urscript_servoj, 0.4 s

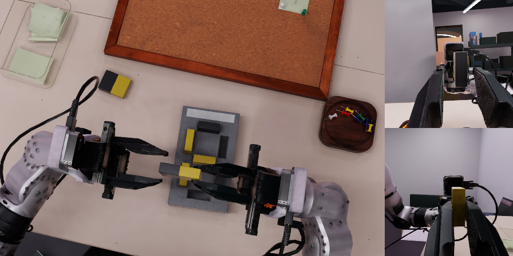R joints -27 -27 1 -11 53 15 72, 231 -28 250, -6 92 40, 100 5 4, 12. L joints -21 32 -13 -11 -58 -3 -63, 231 28 244, 3 -89 46, -100 -6 -5, 28. Camera 143 -37 844, 23 5 -97, 23 -97 0
servoj([-0.4662, -0.4721, 0.0261, -0.1968, 0.9184, 0.2649, 1.2496]) # right
rq_move(219) # right
servoj([-0.3637, 0.5634, -0.2239, -0.1866, -1.0065, -0.0476, -1.1042]) # left
rq_move(168) # left

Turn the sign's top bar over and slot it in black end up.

rq_move(255) # right
servoj([-0.3835, 0.5391, -0.2529, -0.2107, -0.9836, -0.0367, -1.0529]) # left
rq_move(176) # left
